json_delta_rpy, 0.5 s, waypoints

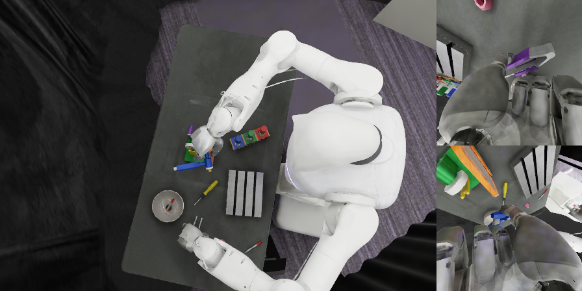R 466 43 208, -6 16 -98, -95 -31 1, 13, tips -47 -78 195, -46 -99 193, -28 -72 101, -7 -73 95, 13 -82 86. L 476 344 72, -1 8 -100, 99 -16 -2, 36, tips -49 68 196, -48 113 196, -26 75 101, -7 77 96, 12 80 85. Camera 393 244 1402, 3 -20 -98, -99 -14 0

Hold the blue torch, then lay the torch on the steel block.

{"right": {"position": {"x": -0.1, "y": 0.0, "z": -0.1}, "rotation": {"roll": 0.1, "pitch": 0.0, "yaw": 0.0}, "grip": 0.00, "thumb": {"thumb_x": 0.0, "thumb_y": 0.1, "thumb_z": 0.1}, "index": {"index_x": 0.1, "index_y": 0.4, "index_z": -0.2}, "middle": {"middle_x": 0.0, "middle_y": -0.1, "middle_z": -0.1}}, "left": {"position": {"x": -15.9, "y": 4.6, "z": -36.2}, "rotation": {"roll": -4.8, "pitch": 1.1, "yaw": 0.5}, "grip": 0.40, "index": {"index_x": 0.2, "index_y": -0.7, "index_z": -0.2}, "middle": {"middle_x": 0.0, "middle_y": -0.1, "middle_z": 0.1}}}
